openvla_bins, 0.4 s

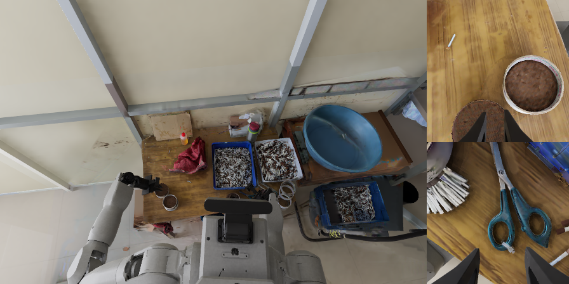R 245 340 1398, -17 33 93, 70 -62 34, 37. L -297 263 1357, 68 37 64, -4 88 -47, 15. Camera 1432, 0 -49 -87

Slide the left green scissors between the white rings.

128 128 128 128 128 128 109 122 124 124 127 128 128 47
